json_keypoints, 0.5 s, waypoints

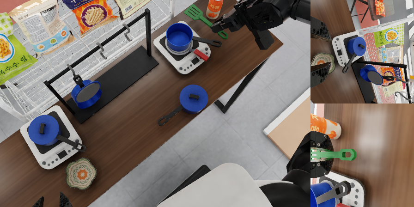R 494 -523 84, 49 4 -87, -8 100 0, 13. L 366 242 207, 73 -37 -57, -46 -89 -1, 46. Camera 174 47 1040, 24 -21 -95, -66 -75 0
{"right": {"points": [435.0, -527.5, 188.7, 495.0, -539.9, 84.2, 492.4, -506.5, 84.1]}, "left": {"points": [278.2, 286.7, 275.4, 351.1, 212.6, 206.9, 381.5, 271.7, 207.5]}}

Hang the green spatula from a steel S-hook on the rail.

{"right": {"points": [406.8, -513.2, 267.4, 464.2, -511.8, 161.5, 466.2, -492.2, 164.7]}, "left": {"points": [278.3, 286.8, 275.4, 351.4, 213.1, 207.0, 381.4, 271.5, 207.5]}}
